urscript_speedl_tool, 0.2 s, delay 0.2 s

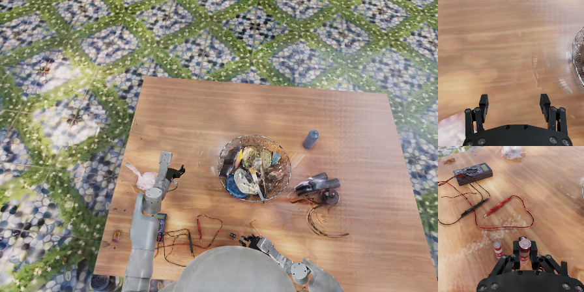R 132 1221 220, -76 37 53, 58 0 82, 13. L -171 1139 519, 16 57 81, 98 0 -20, 69. Camera 1327, 2 88 48, 100 -3 0

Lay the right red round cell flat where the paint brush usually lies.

speedl(in_tool([-0.047, 0.058, -0.038, 0.05, -0.64, -0.17]), a=5) # right
rq_move(255) # right
speedl(in_tool([0.000, 0.000, 0.000, 0.00, 0.00, 0.00]), a=5) # left
rq_move(0) # left
